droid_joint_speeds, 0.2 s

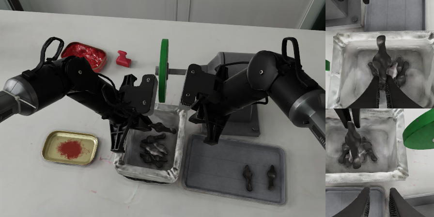R joints 22 100 -77 27 56 -77, 344 -74 165, 16 46 -88, 99 -10 12, 21. L joints -28 100 -70 -37 48 85, 317 33 141, 11 -53 -84, -99 1 -13, 6. Camera 1 -38 724, 53 6 -85, 10 -99 0

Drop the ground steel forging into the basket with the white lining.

[0.02, -0.13, 0.31, -0.25, -0.18, 0.75, 0.79, -0.41, -0.09, -0.13, 1.13, 0.04, -1.28, 1.00]
